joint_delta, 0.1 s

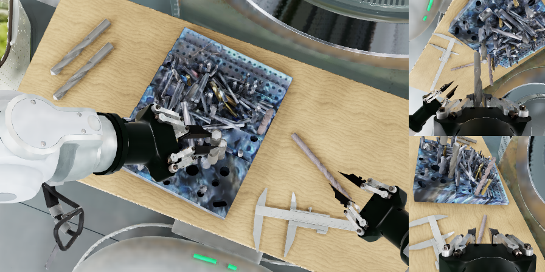R joints 27 10 -89 125 38 -17 -12, 380 -134 368, 39 59 -71, 92 -26 29, 23. L joints 153 9 -122 -142 81 -46 14, 340 74 524, 38 -56 -73, 80 60 -4, 16. Camera 202 34 1221, 20 7 -98, 34 -94 0

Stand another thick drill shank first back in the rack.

R483460486465527546481501 L527558527515577518491484
